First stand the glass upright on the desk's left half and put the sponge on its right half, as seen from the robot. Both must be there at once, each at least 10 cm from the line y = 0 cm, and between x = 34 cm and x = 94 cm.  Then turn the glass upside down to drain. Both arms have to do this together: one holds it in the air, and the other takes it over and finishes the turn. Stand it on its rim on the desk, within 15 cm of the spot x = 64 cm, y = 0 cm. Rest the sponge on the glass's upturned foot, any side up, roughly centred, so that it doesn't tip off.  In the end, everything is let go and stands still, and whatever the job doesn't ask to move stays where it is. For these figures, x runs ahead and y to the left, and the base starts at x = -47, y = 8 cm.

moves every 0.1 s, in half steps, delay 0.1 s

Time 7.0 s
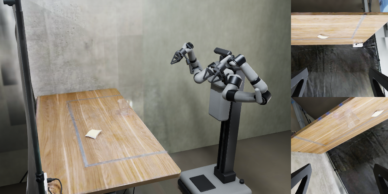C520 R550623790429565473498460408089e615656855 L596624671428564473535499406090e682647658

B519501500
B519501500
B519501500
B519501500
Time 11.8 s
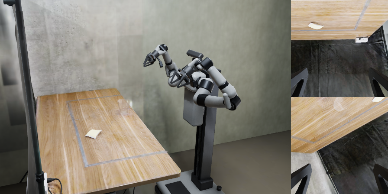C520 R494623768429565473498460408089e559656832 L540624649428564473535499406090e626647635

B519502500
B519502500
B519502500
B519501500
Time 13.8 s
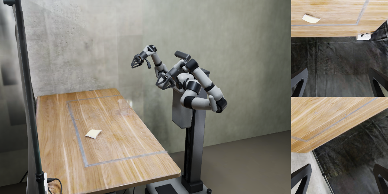C520 R471623758429565473498460408089e535656823 L517624640428564473535499406090e603647626

B519501500
B519501500
B519502500
B519502500
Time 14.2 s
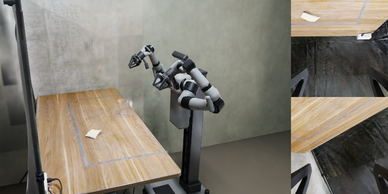C520 R466623757429565473498460408089e531656821 L512624638428564473535499406090e599647624

B520502500
B520502500
B520501500
B519501500
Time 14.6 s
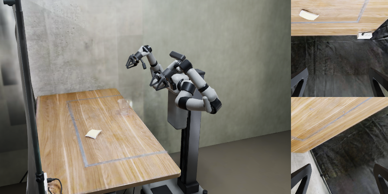C520 R461623755429565473498460408089e526656820 L507624636428564473535499406090e594647622

B519501500
B519501500
B514501500
B509501500
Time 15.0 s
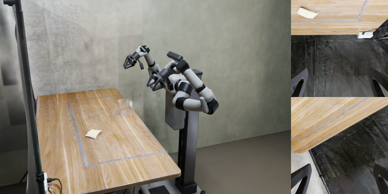C520 R457623753429565473498460408089e522656818 L502624634428564473535499406090e590647621

hold
hold
hold
hold
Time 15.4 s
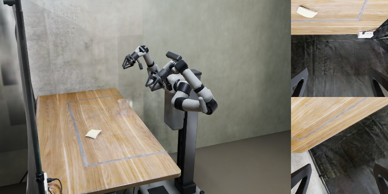C520 R455623752429565473498460408089e520656817 L501624634428564473535499406090e588647620

Re500498500
R496498501e498496499
R492498499499498497500e494496500
R487496495e487494500
R483494494497496497500e485492499
R479492492e483490500
R476494489497494497500e479488499
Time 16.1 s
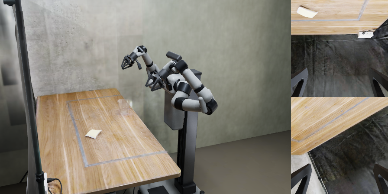C520 R452623752431566472498459409089e518655817 L501624634428564473535499406090e588647620

R475494487497494497500e475486499
R471492485497494497500e473484499
R469492485498494495500e471480498
R468492482498492495500e469476497
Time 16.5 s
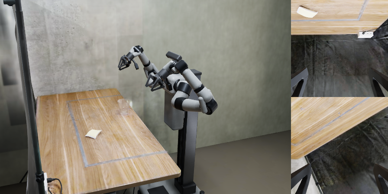C520 R447624749435569468500458409089e513653817 L501624634428564473535499406090e588647620

R466492481498492495500e469476497
R467492479498492495500e468474495
R468492478498492493500e468470495
R468492476500492494500e468468495
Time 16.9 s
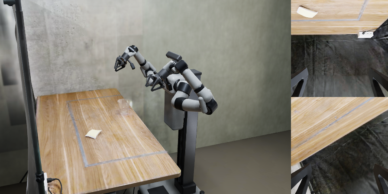C520 R440626745441572464502456410089e507649816 L501624634428564473535499406090e588647620

R467494473500492494500e468464495
R470496472500492494500e470464493
R472498473503494492500e473460492
R474500473503494492500e473458492
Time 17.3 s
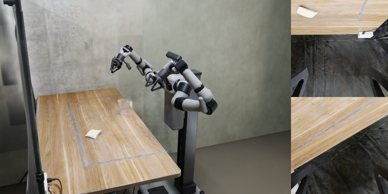C520 R434628740448576461504456410089e501643815 L501624634428564473535499406090e588647620

R475498474503494492500e476456491
R477502475505494491500e477454492
R481504476507494492500e482452491
R487504478507494494500e486452493
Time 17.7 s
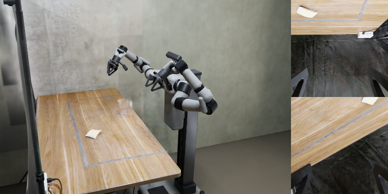C520 R429632735457582462504459409089e497636813 L501624634428564473535499406090e588647620

R490506481507494494500e490452492
R490512486507496492500e495452492
R493514489508498490500e496450492
R498514493510498491500e501450492
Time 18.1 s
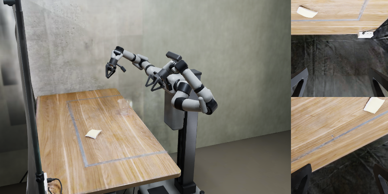C520 R427637731465587464504463407089e495628812 L501624634428564473535499406090e588647620

R501514496509498493500e505452493
R504514499508498495500e508452495
R507520505509500493500e513454494
R511524510510500491500e515456495
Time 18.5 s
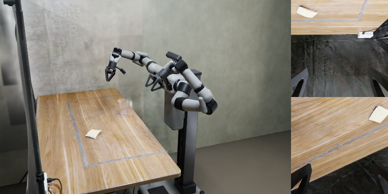C520 R428643730473591470503469405089e495619810 L501624634428564473535499406090e588647620

R514522514509500493500e517458495
R515520516509502493500e521460495
R520524520511502493500e523462496
R521524523509502493500e525464496
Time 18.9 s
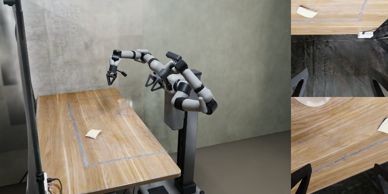C520 R432652733481595476500476403089e499612810 L501624634428564473535499406090e588647620

R523522525509502493500e529466498
R524524528509504493500e529470498
R526518527508504496500e530474500
R528520527506504496500e532476501
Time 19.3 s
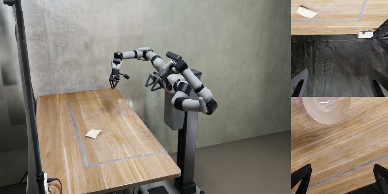C520 R438658737487598482498482402089e503608809 L501624634428564473535499406090e588647620

R531528531507504492500e532478501
R532528529507504492500e528482500
R526518527506502496500e530482500
R526518527504502495500e529484502
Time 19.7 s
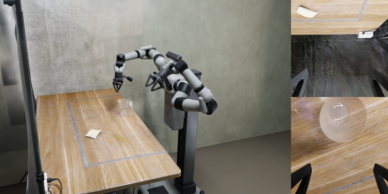C520 R445666743493599488495488401089e509604809 L501624634428564473535499406090e588647620

R526518527504504495500e527488501
R525516524503504497500e527488501
R523516523503504497500e526490503
R522514521503504497500e523492502
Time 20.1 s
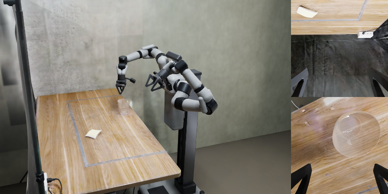C520 R452672748498600491492491401089e514602809 L501624634428564473535499406090e588647620

R519510518e521492501
R517510517501502498500e516494502
R512504513501502498500e513494500
R512504509e509496499
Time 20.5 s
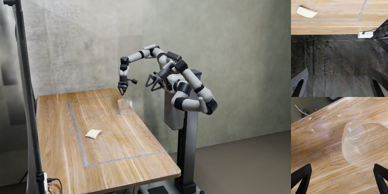C520 R455674751499600492491492401089e517602810 L501624634428564473535499406090e588647620

R507502505e504496499
R499496502e502496501
R499496502
R499496504
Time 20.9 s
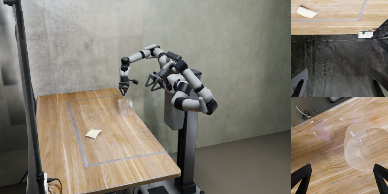C520 R457675752500600493490493401089e518601810 L501624634428564473535499406090e588647620

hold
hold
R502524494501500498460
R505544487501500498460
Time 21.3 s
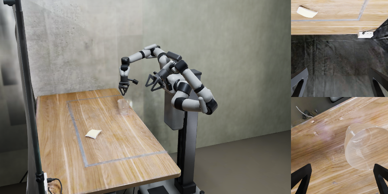C520 R457675752500600493490493401089e518601810 L501624634428564473535499406090e588647620

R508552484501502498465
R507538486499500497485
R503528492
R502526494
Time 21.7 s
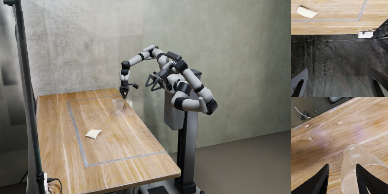C520 R457684750500600493490493401039e515603810 L501624634428564473535499406090e588647620

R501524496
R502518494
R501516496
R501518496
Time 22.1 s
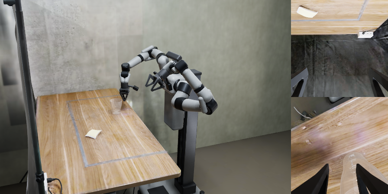C520 R457688750500600493490493401039e514604810 L501624634428564473535499406090e588647620

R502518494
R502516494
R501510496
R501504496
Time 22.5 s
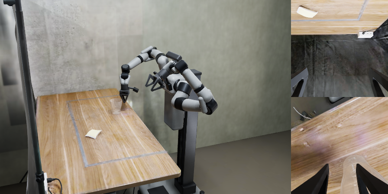C520 R457691749500600493490493401039e513605809 L501624634428564473535499406090e588647620

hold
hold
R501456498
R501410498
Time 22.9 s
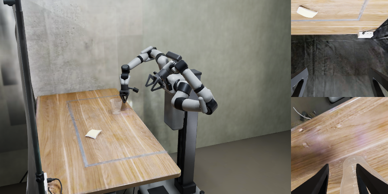C520 R458691749501600493490493401039e512605809 L501624634428564473535499406090e588647620

R472406507
R450430516
R453474519
R468494507
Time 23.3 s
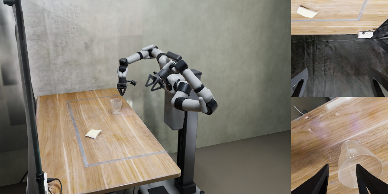C520 R453677750500600492489492401039e514603809 L501624634428564473535499406090e588647620

R475504506
R478502507
R481498506
R485498507
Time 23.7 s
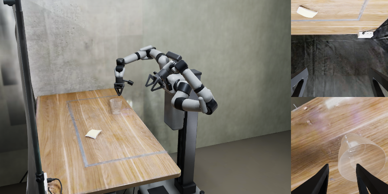C520 R447677751501600492490492401039e509604808 L501624634428564473535499406090e588647620

R485500507
R485498507
R483498506
R490498505
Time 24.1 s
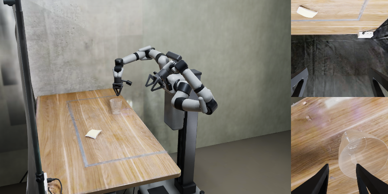C520 R444677751501600491490492401039e508605808 L501624634428564473535499406090e588647620

R496498505
R499496504
R498496506
R498496506
R498496506
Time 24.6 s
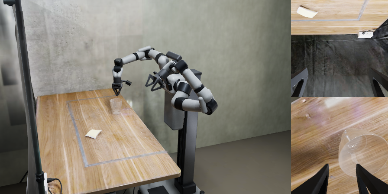C520 R444678751501600492490492401039e507605807 L501624634428564473535499406090e588647620

R499496504
hold
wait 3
R496520499
R496538499
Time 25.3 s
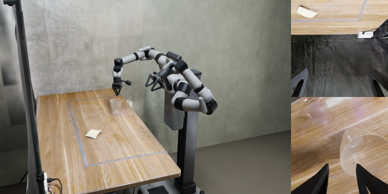C520 R443678752500600493490493401039e506605807 L501624634428564473535499406090e588647620

R498546495
R499534496
R502528494
R500522494
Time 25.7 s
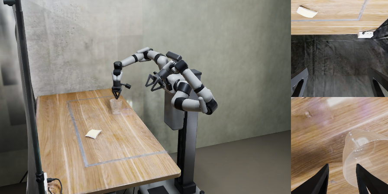C520 R442685752500600494491494401039e504607807 L501624634428564473535499406090e588647620

R503520492
R503518492
R502518494
R503516492
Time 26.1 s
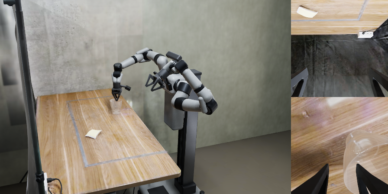C520 R442688752500600494491494401039e503608807 L501624634428564473535499406090e588647620

R503516492
R504512495
R504506495
R502502494
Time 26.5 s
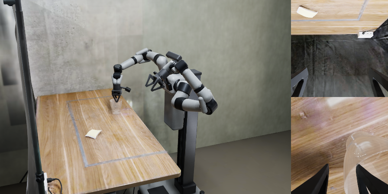C520 R442691752500600494491494401039e502609807 L501624634428564473535499406090e588647620

R502500494
R502500494
R502500494
R503500497
hold
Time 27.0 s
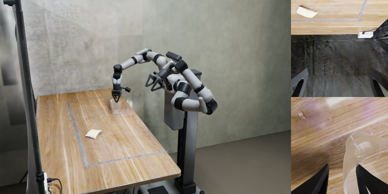C520 R442691752500600493491494401039e502609807 L501624634428564473535499406090e588647620

hold
hold
R500498500502500501461
R501498498502500501461
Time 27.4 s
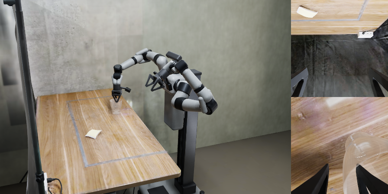C520 R442692752500600493490493401031e502609807 L501624634428564473535499406090e588647620

R500498500500500500476
hold
hold
hold
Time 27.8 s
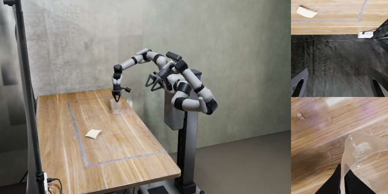C520 R442692752500600493490493401004e502609807 L501624634428564473535499406090e588647620

R503458492
R505418485
R505418457
R504436437499498508496
R512460432
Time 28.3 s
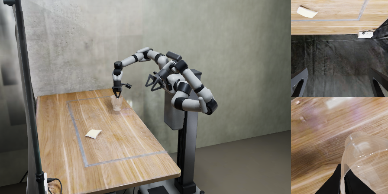C520 R444682747501600494489494401004e504607806 L501624634428564473535499406090e588647620

R519474426
R514482426
R517488425
R520490422
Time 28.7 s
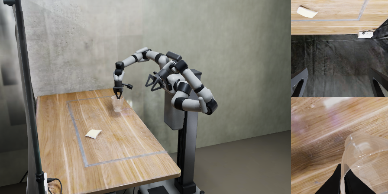C520 R447680734501600494489494401004e500607804 L501624634428564473535499406090e588647620

R518488421
R519488424
R519488424
R520488422
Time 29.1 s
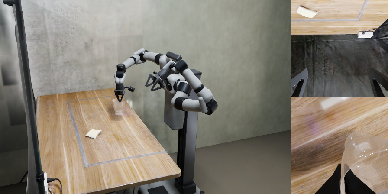C520 R450680721501600494489494401004e494609800 L501624634428564473535499406090e588647620

R520488422
R522488423
R522488423
R524488423
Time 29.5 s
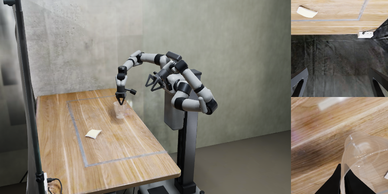C520 R454680705500600494489494401004e486612792 L501624634428564473535499406090e588647620

R522488423
R519488424
R517488423
R517496425
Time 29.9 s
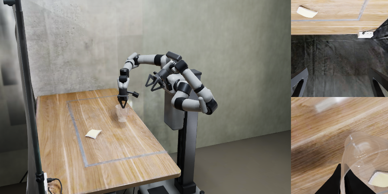C520 R458680692501600494490494401004e479614783 L501624634428564473535499406090e588647620

R517502425e477498434
R515506435e482494438
R508498454
R503504469
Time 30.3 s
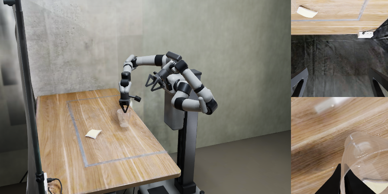C520 R463683678501600495491496401004e474616771 L501624634428564473535499406090e588647620

R498516482
R494522487
R498518487
R498510487
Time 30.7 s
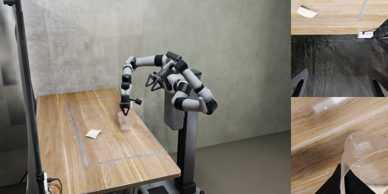C520 R463688676501600495491495401004e473618768 L501624634428564473535499406090e588647620

R496506488
R495506490
R495506490
R496506488
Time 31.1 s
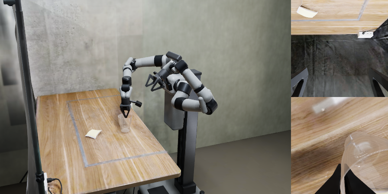C520 R464690675501600495491495401004e472620767 L501624634428564473535499406090e588647620

R496504488
R496500492
R498496495
R497496497
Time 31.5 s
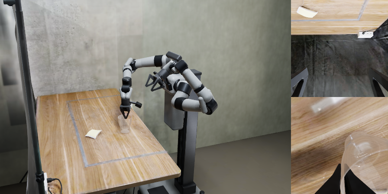C520 R463692673500600494491494401004e472620766 L501624634428564473535499406090e588647620

R497496497
R497496497
R497496497
R497496497
R499498497
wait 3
R498498499500500500540
R498498499500500500540
R501498503500500500540
R501498503500500500526
